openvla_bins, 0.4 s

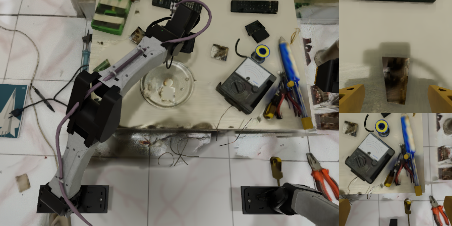R 368 -78 477, -2 -21 98, 100 1 3, 94. L 28 -258 790, 12 -38 92, 98 20 -4, 63. Camera 743, 0 -25 -97

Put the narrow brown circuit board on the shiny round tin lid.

128 128 128 128 128 128 255 132 127 140 128 128 128 167
